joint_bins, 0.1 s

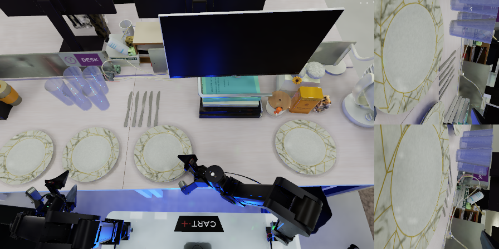R joints 56 101 32 51 2 -90, 252 58 68, 55 77 -33, 19 27 94, 87. L joints 85 81 42 -54 65 2, 171 486 111, 90 -10 -43, 42 -3 90, 87. Camera 7 11 927, 43 4 -90, 0 -100 -4

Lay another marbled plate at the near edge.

128 130 132 126 128 128 255 128 128 128 128 128 128 255
